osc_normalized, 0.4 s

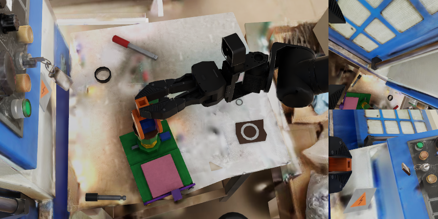R 424 -160 258, 41 91 2, 89 -40 -21, 24. L 265 234 528, 54 -9 -84, -16 -99 0, 108. Camera 169 35 1039, 26 -26 -93, -71 -71 0

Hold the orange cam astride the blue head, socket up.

[0.008, -0.002, -0.056, 0.022, 0.025, -0.010, 1.00, 0.000, 0.000, 0.000, 0.000, 0.000, 0.000, -1.00]
